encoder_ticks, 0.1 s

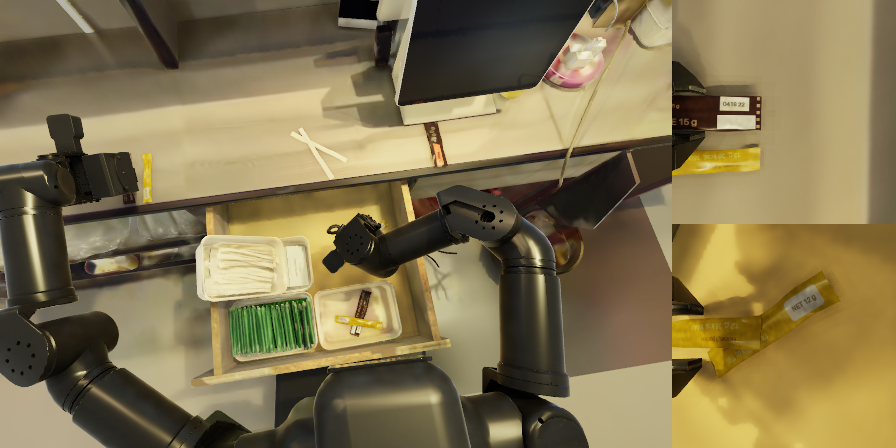R joints 90 -165 -53 -110 -9 64 56, 412 -110 -174, 20 -34 -92, 82 57 -3, 32. L joints 90 129 103 -48 71 73 -12, 604 507 23, 46 0 -89, 0 -100 0, 27. Camera 202 32 772, 26 -4 -96, -15 -99 0
3077,169,1445,796,1948,2778,2691,32,3074,3516,3215,1498,2855,2874,1916,27

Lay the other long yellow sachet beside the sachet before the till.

3084,176,1442,796,1960,2779,2697,32,3077,3515,3213,1499,2854,2874,1915,17
